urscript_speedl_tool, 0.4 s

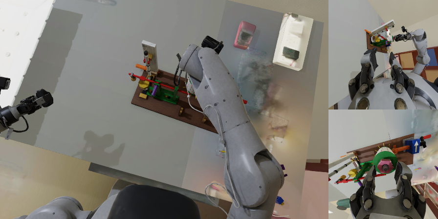R 135 797 301, 15 96 23, 85 0 -53, 53. L -395 727 203, 80 24 55, 44 -86 -26, 32. Camera 1031, 0 98 21, 100 0 0

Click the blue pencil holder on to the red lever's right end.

speedl(in_tool([-0.003, 0.003, -0.026, 0.01, -0.02, -0.01]), a=5) # right
rq_move(135) # right
speedl(in_tool([0.000, 0.000, 0.000, 0.00, 0.00, 0.00]), a=5) # left
rq_move(187) # left
